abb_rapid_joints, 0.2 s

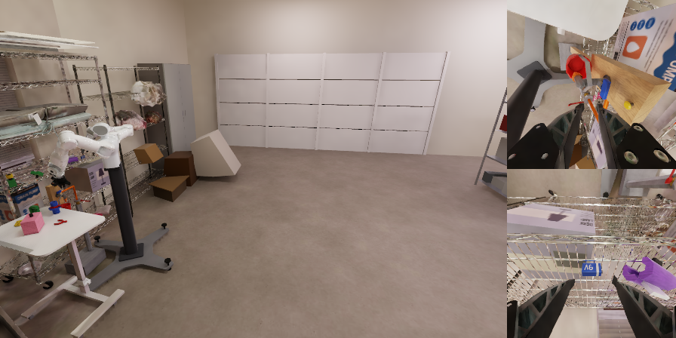R joints -9 31 16 -132 -34 -42 60, 304 -471 240, 47 -23 -85, 48 88 3, 65. L joints -40 -53 70 -113 134 6 17, 382 105 103, 16 -48 -87, 86 -37 36, 25. Camera -412 2536 1026, -32 -88 -35, -94 35 0
T_ROB_R: MoveAbsJ [-8.8,31.1,15.6,-131.5,-34.5,-42.3,59.5], vmax, fine, tool0;
T_ROB_R: g_MoveTo 64.8;
T_ROB_L: MoveAbsJ [-39.7,-52.5,70.3,-113.1,134.5,6.0,17.4], vmax, fine, tool0;
T_ROB_L: g_MoveTo 25.3;

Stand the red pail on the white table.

T_ROB_R: g_MoveTo 65.7;
T_ROB_L: MoveAbsJ [-38.8,-48.3,71.2,-116.1,132.4,4.8,12.6], vmax, fine, tool0;
T_ROB_L: g_MoveTo 25.7;
